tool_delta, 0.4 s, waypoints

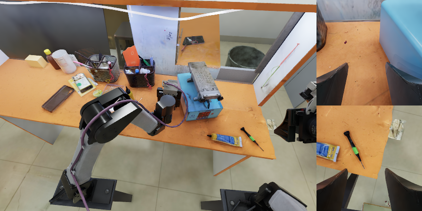R 421 476 212, -6 75 66, 100 1 7, 60. L 38 581 471, 18 9 98, 98 2 -18, 59. Camera 624, -3 83 56, 100 4 0

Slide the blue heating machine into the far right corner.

R499500500500500500501 L517531506492505494501
